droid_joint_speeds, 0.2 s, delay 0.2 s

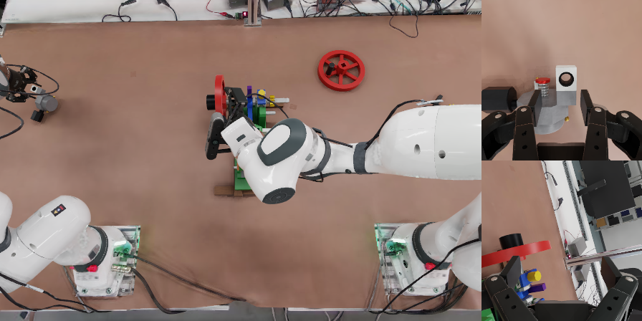R joints 56 11 13 -117 -101 136 59, 376 91 329, 86 36 -36, 47 -26 85, 88. L joints 46 30 -15 -115 2 158 -35, 589 853 87, 28 4 -96, 88 -41 24, 46. Camera -47 30 1042, 33 2 -94, -1 -100 -3

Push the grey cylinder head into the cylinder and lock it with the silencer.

[0.00, -0.04, 0.00, -0.04, 0.00, -0.01, 0.01, 0.00, -0.02, 0.04, 0.02, 0.02, 0.00, 0.02, 0.00, 0.47]
